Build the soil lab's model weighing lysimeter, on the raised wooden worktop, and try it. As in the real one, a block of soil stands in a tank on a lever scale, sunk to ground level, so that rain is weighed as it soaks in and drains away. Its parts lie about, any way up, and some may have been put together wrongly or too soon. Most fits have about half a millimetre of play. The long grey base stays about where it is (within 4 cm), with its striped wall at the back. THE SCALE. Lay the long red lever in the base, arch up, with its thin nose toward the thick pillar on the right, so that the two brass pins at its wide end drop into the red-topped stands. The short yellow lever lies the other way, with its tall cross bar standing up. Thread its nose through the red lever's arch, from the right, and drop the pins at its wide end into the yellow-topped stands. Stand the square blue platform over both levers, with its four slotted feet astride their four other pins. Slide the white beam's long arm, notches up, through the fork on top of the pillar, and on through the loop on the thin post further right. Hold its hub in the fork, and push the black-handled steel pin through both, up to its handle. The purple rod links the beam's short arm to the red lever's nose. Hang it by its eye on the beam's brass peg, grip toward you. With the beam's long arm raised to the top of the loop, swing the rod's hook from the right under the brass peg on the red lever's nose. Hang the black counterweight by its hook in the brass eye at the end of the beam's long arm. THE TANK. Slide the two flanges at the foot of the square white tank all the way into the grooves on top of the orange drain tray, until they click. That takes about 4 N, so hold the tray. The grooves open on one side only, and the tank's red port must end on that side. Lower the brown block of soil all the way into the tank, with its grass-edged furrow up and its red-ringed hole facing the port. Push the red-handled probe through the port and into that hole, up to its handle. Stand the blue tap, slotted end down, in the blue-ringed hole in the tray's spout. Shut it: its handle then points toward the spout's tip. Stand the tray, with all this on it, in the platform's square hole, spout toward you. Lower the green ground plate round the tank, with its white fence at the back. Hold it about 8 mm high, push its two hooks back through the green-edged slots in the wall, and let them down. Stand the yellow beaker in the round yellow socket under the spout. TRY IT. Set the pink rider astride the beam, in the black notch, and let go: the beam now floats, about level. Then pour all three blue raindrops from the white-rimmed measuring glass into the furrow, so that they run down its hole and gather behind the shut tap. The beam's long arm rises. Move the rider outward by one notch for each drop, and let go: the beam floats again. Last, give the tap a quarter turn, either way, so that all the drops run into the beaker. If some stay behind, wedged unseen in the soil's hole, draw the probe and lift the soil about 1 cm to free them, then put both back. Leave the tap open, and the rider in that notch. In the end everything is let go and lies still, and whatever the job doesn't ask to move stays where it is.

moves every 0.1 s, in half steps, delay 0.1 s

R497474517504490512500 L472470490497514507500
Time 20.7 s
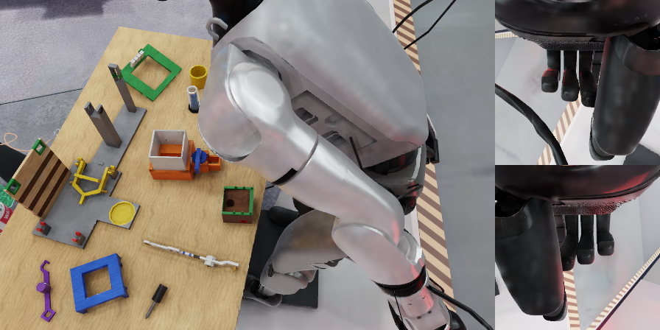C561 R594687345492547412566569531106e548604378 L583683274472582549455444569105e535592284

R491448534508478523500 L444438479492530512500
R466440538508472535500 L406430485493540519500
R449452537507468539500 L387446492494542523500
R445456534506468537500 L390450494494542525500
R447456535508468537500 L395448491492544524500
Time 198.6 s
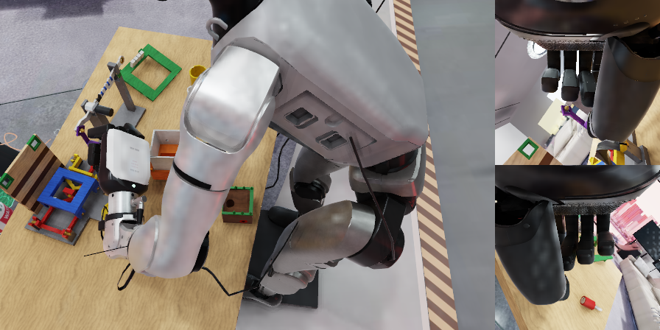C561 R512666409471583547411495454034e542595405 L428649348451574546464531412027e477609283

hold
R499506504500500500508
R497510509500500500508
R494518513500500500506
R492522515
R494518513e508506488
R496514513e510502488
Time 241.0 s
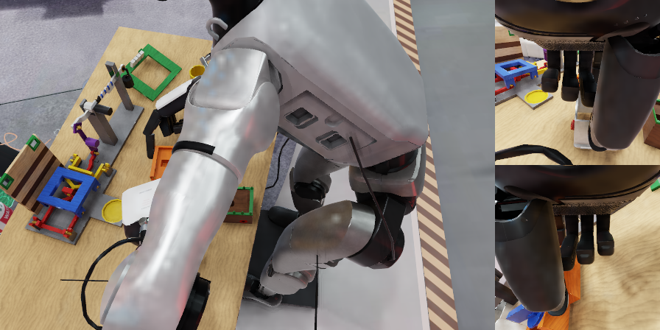C561 R465669353502559419400505501084e523608408 L461663313540590519531507405064e482578263

L495494507502456502490
L497494507502456502490
L497494507502456502490
L499494506504456501490
L499492506504458501490
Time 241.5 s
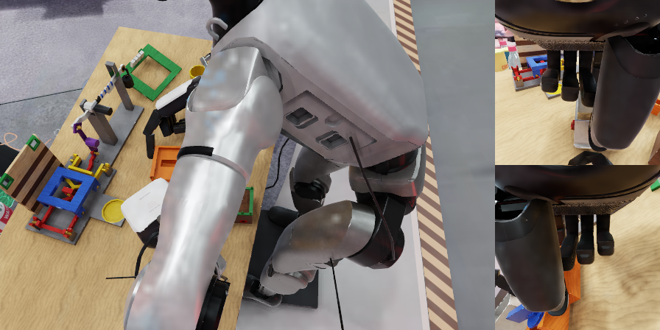C561 R465669353502559419400505501084e523608408 L460663311531590532562506421064e487580262

L499494506502458502490
L497492507503458504490
L497494505503458504490
L496494503501458504490
L496494503500458502490
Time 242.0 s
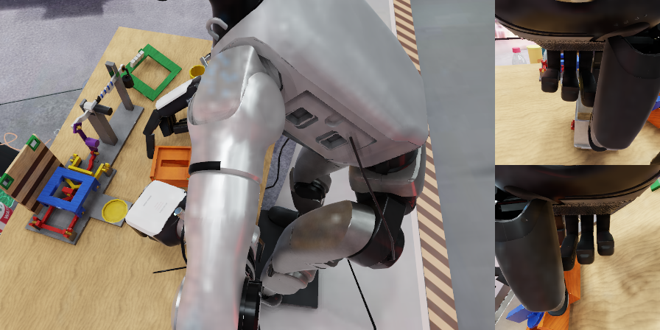C561 R465669353502559419400505501084e523608408 L461664310519589541584507446064e494588262

L496494503500458502490
L500492502501476504490
L499490504501490504490e525510506
L499488504
L493486509503502506490
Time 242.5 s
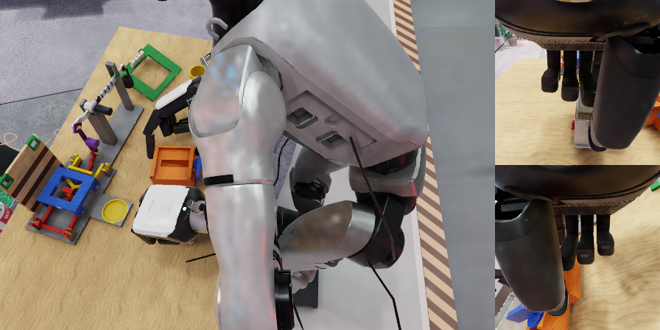C561 R465669353502559419400505501084e523608408 L462665308512590542593505464064e501594264

L494486511503504506490
L498488511503504506490
L500490510
L501494506
L501496506
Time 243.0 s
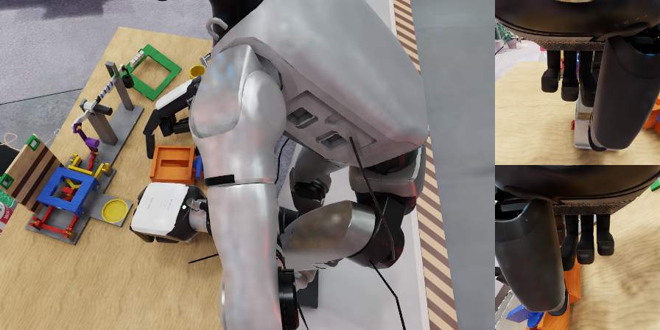C561 R465669353502559419400505501084e523608408 L461663309510590543592508462064e502594264

hold
hold
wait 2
L500504500
L500508500498500498490
L500510498
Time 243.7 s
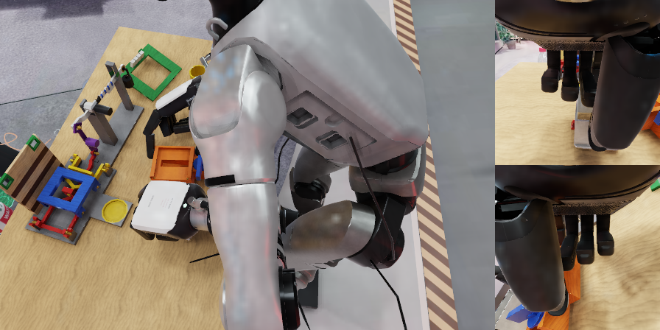C561 R465669353502559419400505501084e523608408 L462663310510589544592508463064e502594264

L501514496495500495490
L499510494
L499508496
L501506496
L499504496
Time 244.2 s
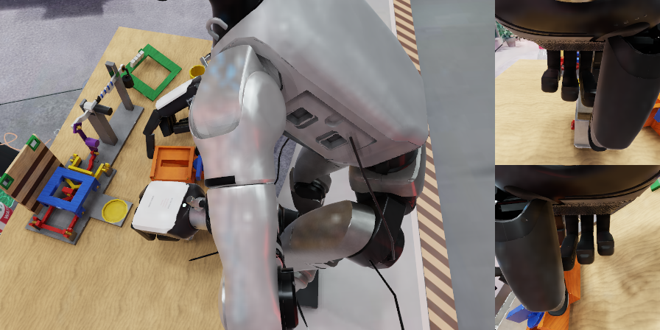C561 R465669353502559419400505501084e523608408 L462664310512590543593506463064e502595265

L499504496
L499504496
L499504496
L501504496
L502502498
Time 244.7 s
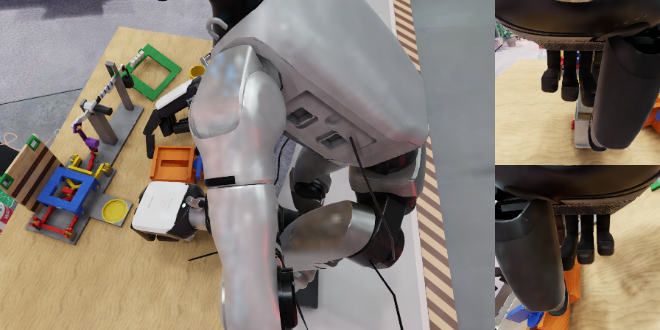C561 R465669353502559419400505501084e523608408 L462665309512590542593506462064e502595265

hold
hold
L500500500500500500538
L500500500500500500538
L502500500500500500528
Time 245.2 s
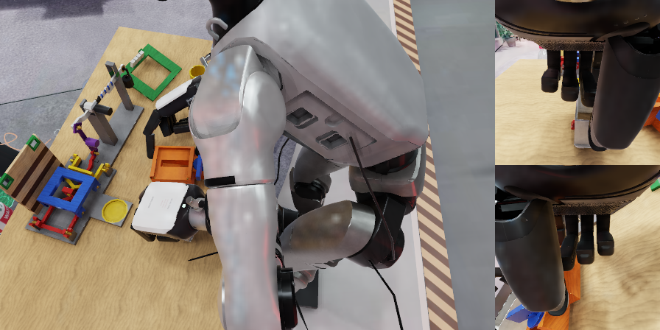C561 R465669353502559419400505501084e523608408 L462665309512590542593506462086e502595265

L500500500500500500507
hold
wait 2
L500492500500516498509
L500486502500534498509
L501480506502546498510
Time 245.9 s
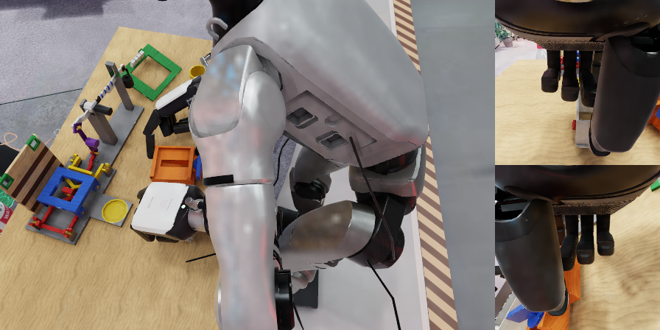C561 R465669353502559419400505501084e523608408 L461664308516591538589504454094e499592264

L501480518508546497507
L501482516507546495505
L500486514505546495500
L502490510503546495500
L502492510503546495500
